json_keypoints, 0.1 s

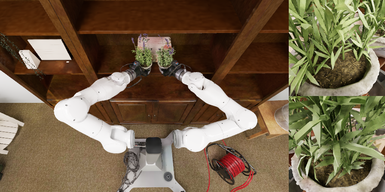R 520 -94 426, 76 53 -38, 57 -82 0, 73. L 519 45 431, 75 -55 -38, -59 -81 1, 76. Camera -187 41 1264, 49 1 -87, 0 -100 -1
{"right": {"points": [429.2, -157.0, 471.3, 493.8, -55.4, 425.6, 547.1, -132.2, 425.8]}, "left": {"points": [429.5, 110.6, 476.8, 490.6, 5.9, 431.6, 547.4, 83.9, 430.9]}}

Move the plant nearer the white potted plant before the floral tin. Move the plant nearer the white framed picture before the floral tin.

{"right": {"points": [430.1, -151.2, 472.0, 506.5, -66.2, 427.1, 536.3, -108.9, 427.2]}, "left": {"points": [431.1, 105.7, 476.4, 503.6, 16.6, 431.7, 537.1, 61.7, 431.5]}}
